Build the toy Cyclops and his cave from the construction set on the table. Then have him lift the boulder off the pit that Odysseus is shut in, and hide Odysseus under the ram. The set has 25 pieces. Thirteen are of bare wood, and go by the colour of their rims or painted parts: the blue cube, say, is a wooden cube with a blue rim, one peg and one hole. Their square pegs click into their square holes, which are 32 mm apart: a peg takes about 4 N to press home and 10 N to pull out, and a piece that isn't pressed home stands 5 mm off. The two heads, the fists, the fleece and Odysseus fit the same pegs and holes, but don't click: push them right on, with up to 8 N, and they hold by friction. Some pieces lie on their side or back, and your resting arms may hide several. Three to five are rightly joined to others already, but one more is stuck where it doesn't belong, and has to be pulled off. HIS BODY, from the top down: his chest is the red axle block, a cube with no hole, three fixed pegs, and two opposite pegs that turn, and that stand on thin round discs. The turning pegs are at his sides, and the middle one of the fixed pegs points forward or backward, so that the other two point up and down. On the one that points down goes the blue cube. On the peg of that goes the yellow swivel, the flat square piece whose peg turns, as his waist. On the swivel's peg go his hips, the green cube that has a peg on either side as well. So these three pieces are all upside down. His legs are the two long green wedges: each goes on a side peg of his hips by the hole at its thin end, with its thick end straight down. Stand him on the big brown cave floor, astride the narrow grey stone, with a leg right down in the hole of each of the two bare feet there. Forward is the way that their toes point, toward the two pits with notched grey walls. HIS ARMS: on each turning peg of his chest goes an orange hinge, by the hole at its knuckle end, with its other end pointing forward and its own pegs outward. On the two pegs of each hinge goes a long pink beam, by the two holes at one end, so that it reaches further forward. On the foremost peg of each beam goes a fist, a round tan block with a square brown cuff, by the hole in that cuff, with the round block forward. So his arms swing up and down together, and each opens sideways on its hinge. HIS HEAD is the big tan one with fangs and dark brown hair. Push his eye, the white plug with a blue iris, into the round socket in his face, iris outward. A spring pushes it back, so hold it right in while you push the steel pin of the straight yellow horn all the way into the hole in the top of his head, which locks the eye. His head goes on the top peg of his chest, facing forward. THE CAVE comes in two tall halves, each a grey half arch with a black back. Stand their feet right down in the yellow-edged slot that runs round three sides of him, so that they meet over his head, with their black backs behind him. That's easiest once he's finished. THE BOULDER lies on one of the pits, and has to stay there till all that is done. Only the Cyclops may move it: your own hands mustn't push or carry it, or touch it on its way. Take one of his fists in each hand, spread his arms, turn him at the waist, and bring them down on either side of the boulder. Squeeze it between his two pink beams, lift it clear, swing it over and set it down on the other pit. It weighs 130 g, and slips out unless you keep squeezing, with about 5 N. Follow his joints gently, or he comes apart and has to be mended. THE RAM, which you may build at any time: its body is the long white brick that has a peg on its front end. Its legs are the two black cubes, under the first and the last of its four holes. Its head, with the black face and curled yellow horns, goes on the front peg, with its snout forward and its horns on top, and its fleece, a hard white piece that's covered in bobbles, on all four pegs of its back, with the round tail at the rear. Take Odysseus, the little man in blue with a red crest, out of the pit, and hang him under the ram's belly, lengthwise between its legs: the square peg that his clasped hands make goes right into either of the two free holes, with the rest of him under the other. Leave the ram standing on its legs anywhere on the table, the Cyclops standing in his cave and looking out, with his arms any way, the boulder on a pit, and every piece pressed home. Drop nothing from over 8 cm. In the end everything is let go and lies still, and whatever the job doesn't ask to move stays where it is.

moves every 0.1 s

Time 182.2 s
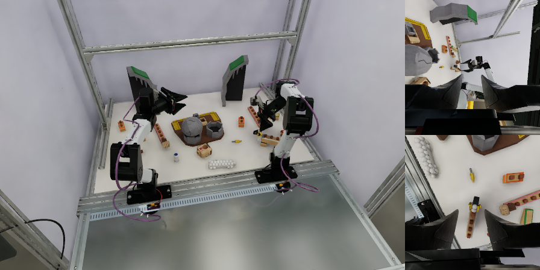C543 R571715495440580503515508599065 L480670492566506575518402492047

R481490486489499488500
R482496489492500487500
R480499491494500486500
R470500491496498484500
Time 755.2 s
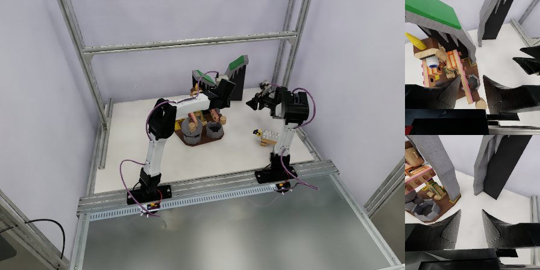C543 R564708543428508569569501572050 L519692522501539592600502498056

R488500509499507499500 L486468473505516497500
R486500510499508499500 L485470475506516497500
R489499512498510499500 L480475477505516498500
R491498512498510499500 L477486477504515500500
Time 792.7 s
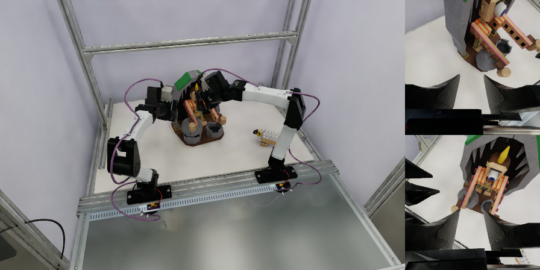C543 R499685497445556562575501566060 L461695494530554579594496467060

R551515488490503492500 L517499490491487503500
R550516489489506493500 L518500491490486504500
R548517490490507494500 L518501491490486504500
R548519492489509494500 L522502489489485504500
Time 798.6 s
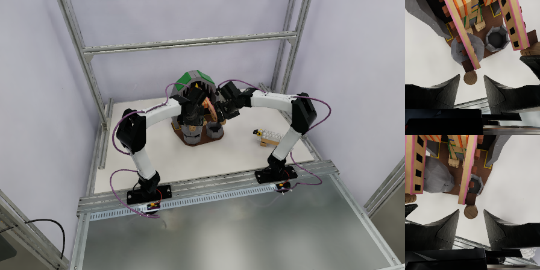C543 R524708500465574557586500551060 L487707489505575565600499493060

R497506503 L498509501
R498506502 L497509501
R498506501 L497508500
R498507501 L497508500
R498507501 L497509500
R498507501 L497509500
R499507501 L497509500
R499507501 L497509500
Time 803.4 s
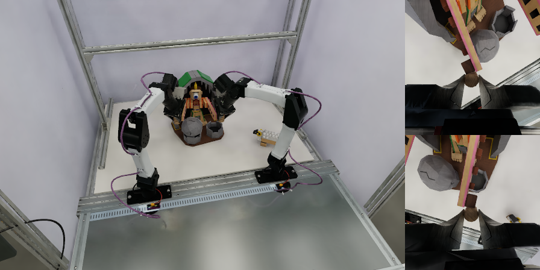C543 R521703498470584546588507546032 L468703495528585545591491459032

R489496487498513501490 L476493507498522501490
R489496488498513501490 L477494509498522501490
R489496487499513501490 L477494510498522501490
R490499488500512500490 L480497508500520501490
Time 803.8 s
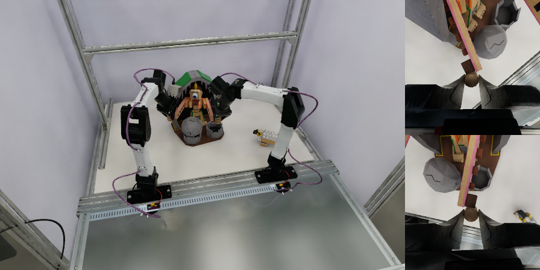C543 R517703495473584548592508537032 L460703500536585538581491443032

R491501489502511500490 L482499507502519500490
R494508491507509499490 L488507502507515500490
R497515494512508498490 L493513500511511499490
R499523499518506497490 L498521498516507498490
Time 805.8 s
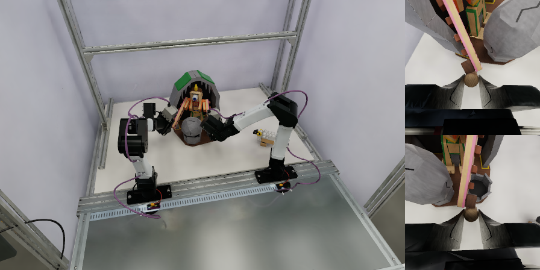C543 R514727495484549586596487525032 L455725506548554569569526432032

R502496503505501499490 L503498501500500497490
R502495502504501499490 L504497500500500497490
R502495502504501499490 L504497500499500497490
R502495501504501499490 L503497500499500497490
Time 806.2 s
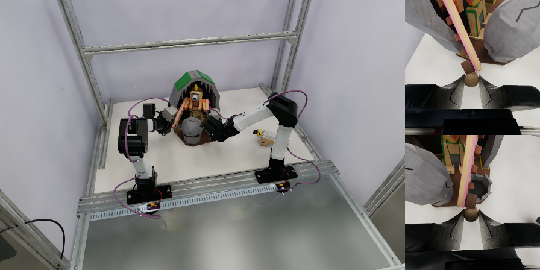C543 R514728495484548586596487525032 L455725506548553570569526432032

R502495501504501499490 L503497500499500497490
R502494501504501499490 L504497500499500497490
R502494501503501498490 L504497500499500497490
R502494501503501498490 L504497500499500497490
R502494501503501498490 L503497500499500497490
R502494501503501498490 L503497500499500497490
R502494501503501498490 L503498500499500497490
R502494501503501498490 L503497500
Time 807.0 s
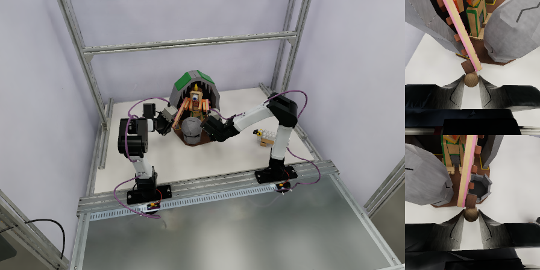C543 R514728495484548586596487525032 L455725506548553570569526432032

R502495501503501499490 L503497500
R501495501 L503498500
R501496501 L503498500
R501496501 L503498500
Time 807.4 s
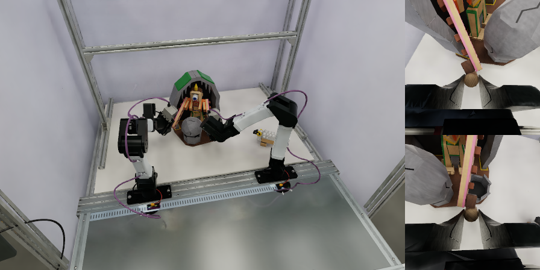C543 R514727495485547587596486524032 L455725506548553570569526432032

R501496501 L503498500
R496498500500503502490 L506498498499498498490
R491500499499506504490 L509499496498495499490
R487500498498508504490 L512500494498493498490
R485500497498509505490 L514500492498491498490
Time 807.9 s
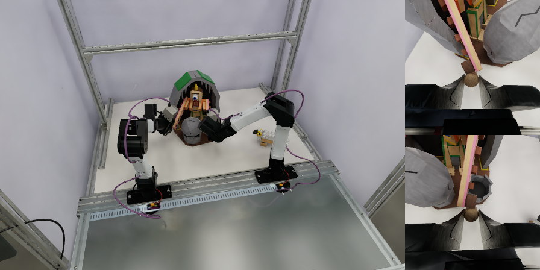C543 R512727495488547587597487521032 L456725505547553571572524435032

R487499496498509505490 L513500493499491497490
R490499496499508505490 L512499494499492497490
R492499496499507504490 L510499496500493498490
R492499497499507504490 L509498497500493498490
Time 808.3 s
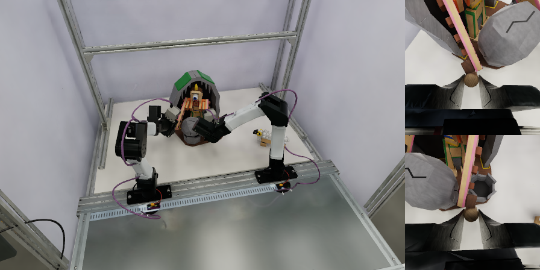C543 R508728495492547588598490515032 L459726503544553573577521439032

R492499497499507504490 L509498497500493498490
R491499498499507504490 L509498497500493498490
R494499498499506503490 L507498498500494498490
R497499498499504502490 L505498499500496499490
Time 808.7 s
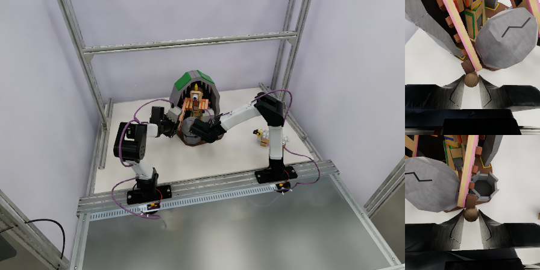C543 R506728494495548588599493510032 L462726502541553574580518443032

R500499498499503502490 L503497500501497500490
L502497500
L501497500
L501497500
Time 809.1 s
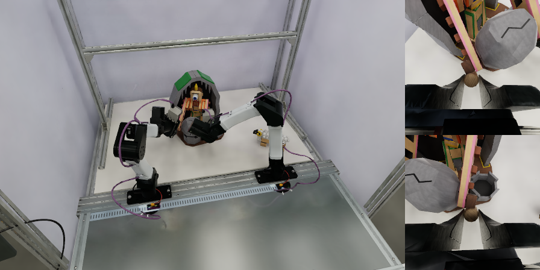C543 R506728494495548588599494509032 L462726502541553575580518443032

L501497500
L501497500
L501497500
L502497501
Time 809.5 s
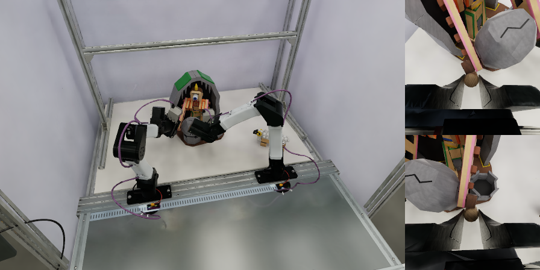C543 R506727494496548588600495507032 L462726502540553575581518444032

L501498501
L500498502
L500498502
L500498502
R498500501500499500490 L502498501
R496500501501499501490 L504498500500501499490
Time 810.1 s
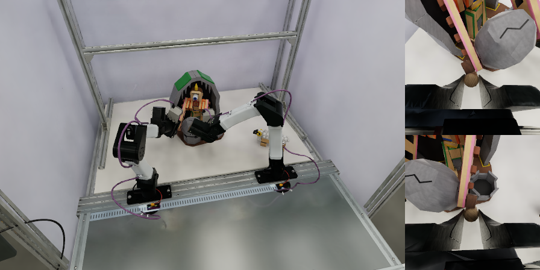C543 R506727494496548588600495507032 L462726502540553575581519444032

R494499500500499502490 L506499499500502498490
R492499500500499504490 L507499498500503498490
R491498500500499504490 L508499498500503498490
R489497499500499505490 L509499497499504497490
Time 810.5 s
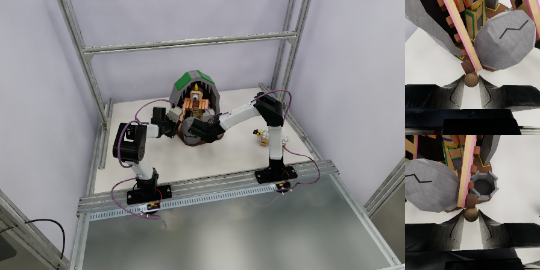C543 R506727494496548588600495507032 L462726502540552575581518445032

R487496499500499506490 L511498497499505497490
R486495499500499507490 L511498497499505497490
R487493499498499507490 L511496496498505498490
R488491498497499507490 L511494495497506498490
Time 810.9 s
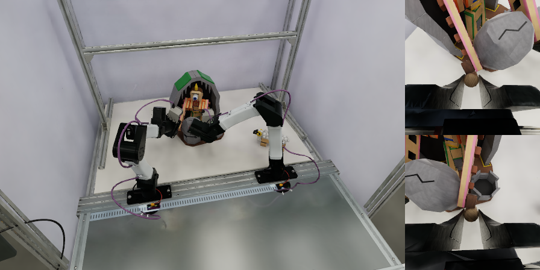C543 R505727494496548587600496507032 L463726502540553575582517445032

R488488496495499507490 L510490494494506499490
R490485496493499507490 L509487493492505499490
R491483495491498507490 L509484492490505500490
R491481495490498508490 L509483492490505500490
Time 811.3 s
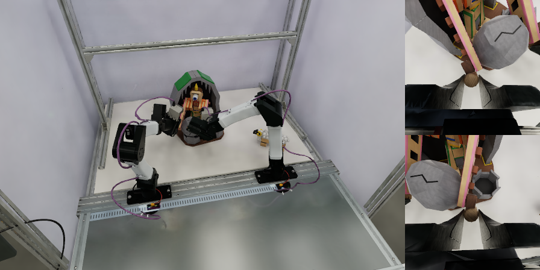C543 R504725493496552585600496508032 L463723501540558571581514443032

R491479494489498509490 L509482492490505500490
R491477493488498509490 L509482492490505499490
R491477493488498510490 L509482493490504499490
R492477494488498509490 L509482493489504499490
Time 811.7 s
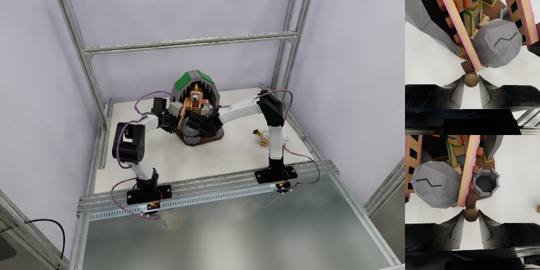C543 R503721491495559580600497508032 L463719499539564566581510443032

R492477495488498510490 L509482494489504499490
R492476496488498509490 L510483494489505499490
R493481496491498509490 L510487495492505499490
R493485497493498509490 L510491495494505498490
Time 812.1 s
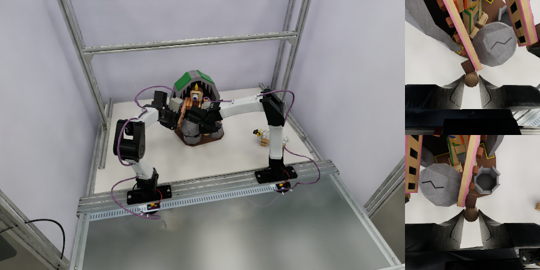C543 R503718491494566575600499509032 L463716499538570561581507442032

R493488497496498508490 L510494496496505498490
R493489498497498508490 L509495497497505497490
R493489499497499508490 L509496498498504497490
R493489499497499508490 L509496498498504497490
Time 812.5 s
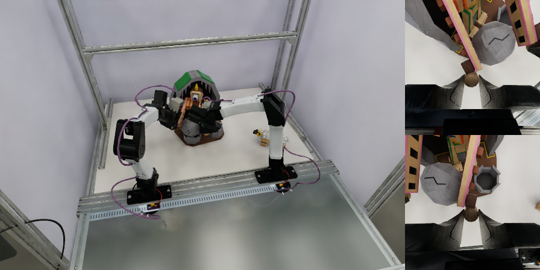C543 R503718490494567574600500509033 L463715498538571560581506442032

R493490499497499508490 L509496498498504497490
R493489499497499508490 L509496498498504497490
R493490499497499508490 L509496498498505497490
R493489499497499508490 L509496498498505497490
R493490499498499508490 L509496498499504497490
R493490499498499508490 L509496498499504497490
R493490499498499508490 L509496498499504497490
R493490499498499508490 L509496498499504497490
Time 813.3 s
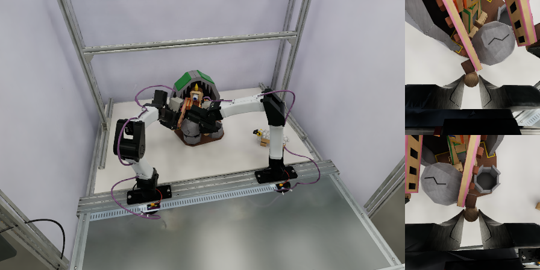C543 R503718490494567574600500509033 L463715498538571560581506442032

R495493501499499506490 L506498499501504498490
R498497502501499505490 L504501500503503499490
R504500502502498502490 L498501503503504501490
R510502503502496499490 L493502505504505502490
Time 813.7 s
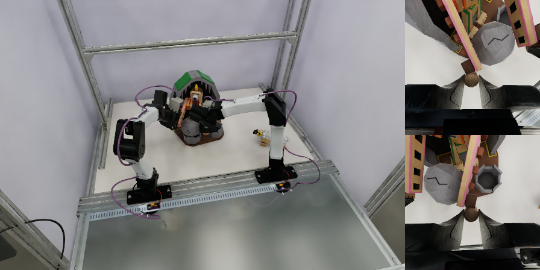C543 R503717490491567574599503509033 L463715498538571560581506442032

R515503503503495497490 L489502507505505502490
R517504504504494495490 L488504509505506503490
R515510505507495494490 L489509510508506502490
R512514507510496494490 L490514511511505502490
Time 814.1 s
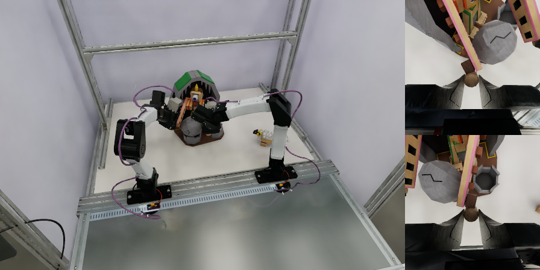C543 R506718490488566574599502514033 L462715499540569560579507439032

R510518509513498494490 L492519512514504501490
R508520510515499494490 L493518512516503501490
R507519511516500494490 L494517511517502500490
R506520512517501494490 L495517511517502500490
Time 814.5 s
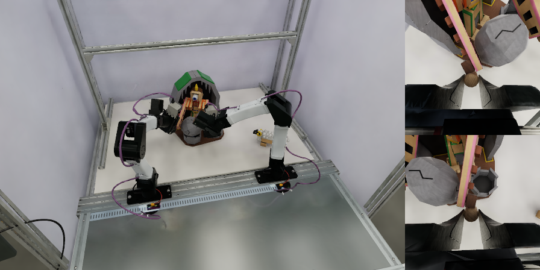C543 R508723492489559580599498515033 L461722501542561567578513439032

R502518511516503495490 L498515509515499500490
R497517511515505496490 L501512507513497499490
R493512509512507498490 L504508504509495499490
R492509506509508500490 L506505502506494498490
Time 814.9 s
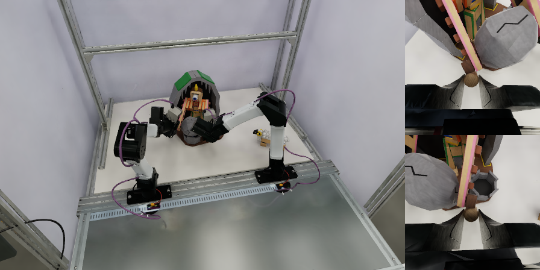C543 R507728494493549587599493512033 L462726502542552574579519442032

R491504503506507502490 L507503501504494498490
R490500502504506503490 L506501500503496498490
R492498501503504503490 L507500499502498498490
R493498501503503503490 L507500498
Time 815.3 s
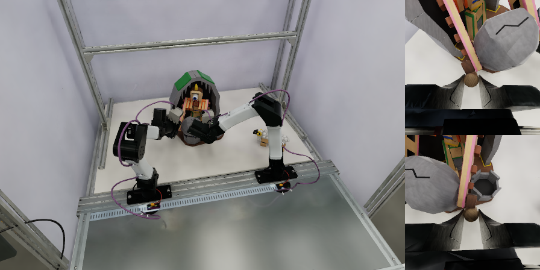C543 R505729494496548588600496507033 L463727502540550577582519446032

R490498500503502504490 L509500497501502497490
R487497500503501505490 L511500496501503497490
R488497500503501505490 L511500496501504497490
R488497500503500505490 L511500496501504497490
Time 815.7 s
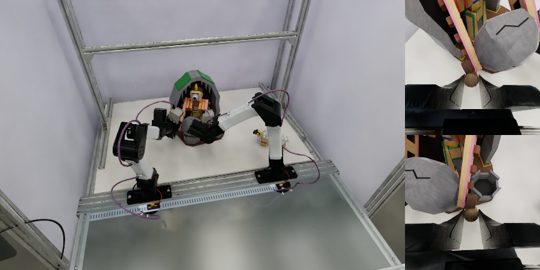C543 R505728495497547588600496506033 L463727502539550577582518447032

R488497500503500505490 L511500496501504497490
R488498500503500505490 L511500496501504497490
R488498500503500505490 L511500496501504498490
R488497500503500505490 L511500496501504498490
R488498500503500505490 L510500496501504498490
R488498500503500505490 L511500496501504498490
R488498500503500505490 L511500496501504498490
R488497500503500505490 L510500496501504498490
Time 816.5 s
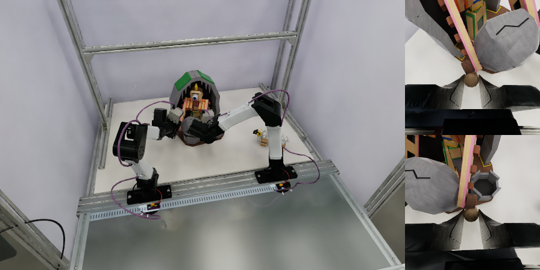C543 R505728495497547588600496506033 L463727503539550578583518447032

R488498499503500505490 L510500496501505497490
R488498500503500505490 L510500496501505497490
R488498500503500505490 L511500496501505497490
R488497500502500505490 L511500496501505498490
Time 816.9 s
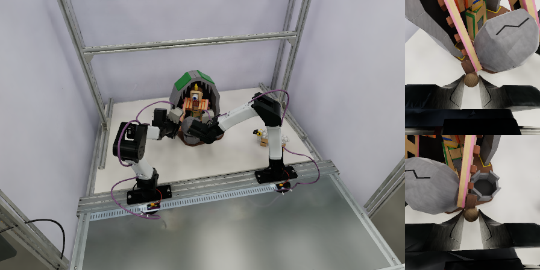C543 R505729495497547588600496505033 L463727502539550578583518447032

R488497499502500505490 L511500496501505498490
R488497499502500505490 L510499496501505498490
R488497499502500505490 L510500496501505498490
R488497499502500504490 L511500496501505498490
R488497499502500504490 L510500496501505498490
R489497499502500504490 L510500496501505498490
R489496499501499505490 L511500496501505498490
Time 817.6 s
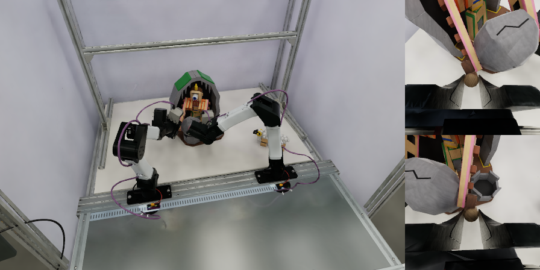C543 R504729495498546589600496505033 L463727502539550578583518447032

R489496499501499505490 L511500496501505498490
R489496499501499504490 L511500496501505498490
R488496499501499505490 L512500495500505497490
R486495499501499506490 L513499495500505497490
R485495498500499506490 L514499494500505497490
R484494498500500507490 L515498494499505496490
R484492497499500507490 L514496493498505497490
R484490496497499508490 L514494492497505497490
R484488495496499508490 L514492491495506497490
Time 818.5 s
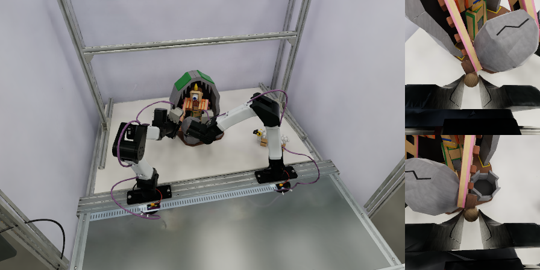C543 R504728495499546589600495504033 L463726502538550578583518448032

R484487495495498509490 L514491491494506498490
R484486495494498509490 L514490492493506498490
R484485495494498509490 L514490491493506497490
R484484494493498510490 L514489491493506497490
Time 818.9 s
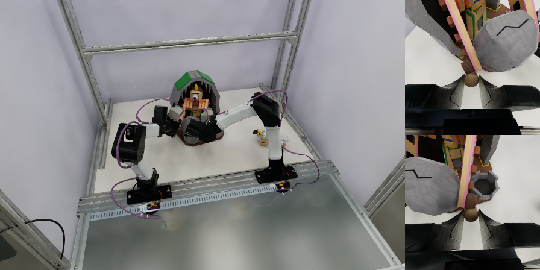C543 R504727494499549587600494504033 L463725501537554575583516447032

R484483494492498510490 L514489491493506497490
R485483494492498511490 L514489491493506497490
R485483494492498511490 L514488491493506497490
R485485495493498511490 L515490492494506497490
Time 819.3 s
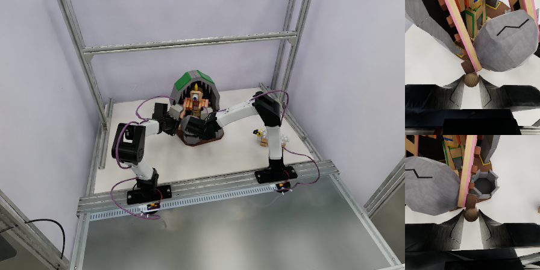C543 R504725493499552585600495504033 L463723501537558573583515446032

R485487496494498511490 L515492493496506496490
R485489497496499511490 L515494494497506496490
R485490497496499511490 L515495494498506496490
R485489498497499511490 L515495495498506496490
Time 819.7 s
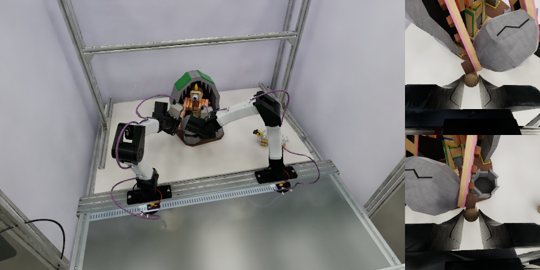C543 R504724493499554584600495505033 L463722500537560571583514446032

R485490498497499511490 L515495495498506496490
R485490498497499511490 L515495495498506496490
R485490498497499511490 L515495495498506496490
R485489498497499511490 L515495495498506496490
R485490498497499511490 L515495495498506496490
R485490498497499510490 L514495495499505496490
R485491498498499510490 L514496496499505496490
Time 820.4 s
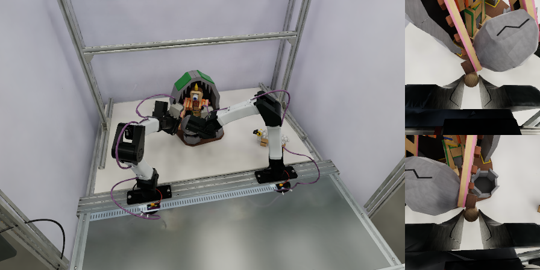C543 R504724492498555584600495505033 L463722500537561570583513446032

R485491499498499510490 L513496496500505496490
R484491499498499510490 L513496497500505495490
R484491499498499510490 L513496497500505495490
R484491499498499510490 L513496497500505495490
R484491499498499510490 L513496497500505495490
R484491499498499510490 L513496497500505495490
R485491500499499510490 L513496497500505495490
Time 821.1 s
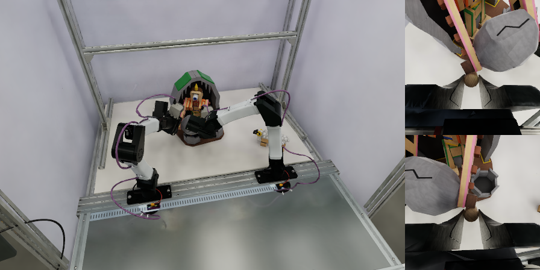C543 R504724492498555583600495505033 L463722500536561570583513446032

R485491500499499510490 L513496497500505495490
R485491500499500510490 L513496497500505495490
R485491500499500510490 L513496497500505495490
R485491500499499510490 L513496497500505495490
R485486499497499510490 L514491495497504496490
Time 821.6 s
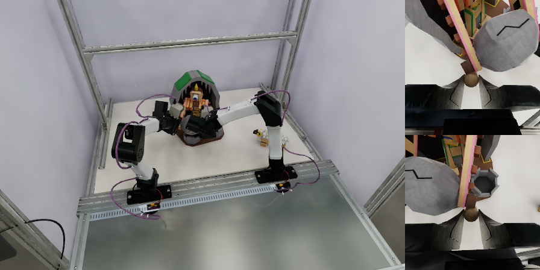C543 R504724492498556583600496505033 L463722500536561570583513446032

R485482498494499511490 L516487493495502496490
R486477497491498511490 L516482492491502497490
R487475496489497511490 L515480492490502497490
R489476497490495511490 L517481492491501496490
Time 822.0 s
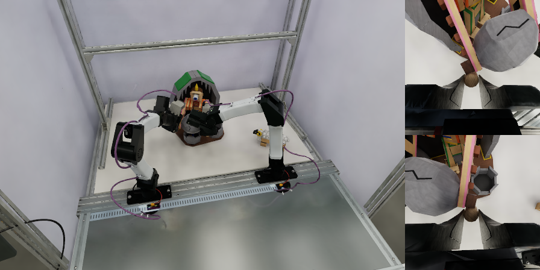C543 R505721491497562578600498506032 L464718498534567566584510446032

R492479500492493510490 L520484493492500495490
R497483503495489508490 L524488492495497495490
R500487505497487508490 L527491493498494494490
R502491507500486508490 L530493494500492494490
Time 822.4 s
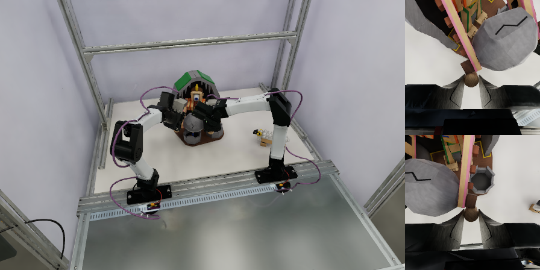C543 R509717492491569572599499513033 L468715495531572562587506451032

R500493508501484508490 L529493496502490494490
R498494509502483508490 L527492500504488495490
R497494510503483509490 L526492502505488494490
R497494510503483509490 L526491504505487494490
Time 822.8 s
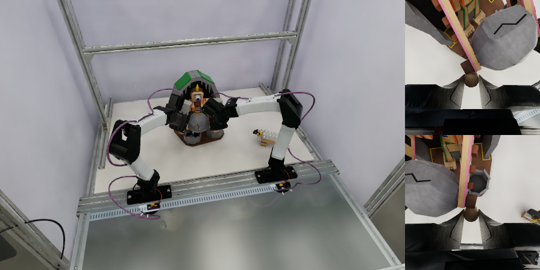C543 R515716494483569570597499525033 L474715491524572565592505461032

R497494511503483509490 L526491506505487494490
R498494512503482508490 L525491508506486495490
R497494513503482507490 L525491509506485495490
R497494512503481507490 L525491510506485495490
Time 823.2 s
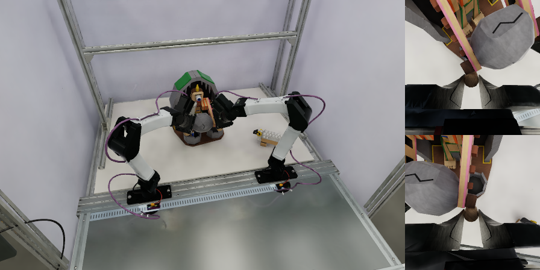C543 R520716497474570567593499537033 L481716489516572567596505472032

R497495512503481507490 L525490511506485495490
R497496512503481507490 L524490512506484495490
R497496512503480507490 L524490512507484495490
R497496512503480507490 L524491513507484495490
